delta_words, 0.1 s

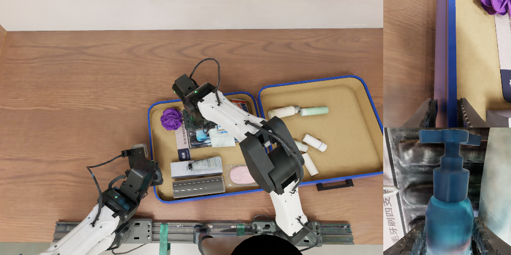R 14 867 325, 1 100 9, 99 -2 12, 35. L -142 870 189, 16 75 64, 94 -31 12, 15. Camera 914, -2 94 34, 100 2 0

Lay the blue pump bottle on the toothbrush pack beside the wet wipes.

R left 4 up 2 away 2 tipleft 1 close 7 L right 0 tipaway 0 close 7
